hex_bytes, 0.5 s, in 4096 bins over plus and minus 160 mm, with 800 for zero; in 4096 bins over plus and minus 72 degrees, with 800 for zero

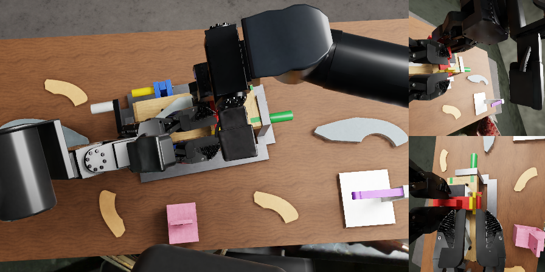R 23 875 254, -2 99 11, -98 0 -18, 14. L 12 853 184, 77 55 31, 18 27 -94, 18. Camera 1266, 0 98 20, 100 0 0

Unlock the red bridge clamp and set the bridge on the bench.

80180A800800800800FFF814895850856802878CDF
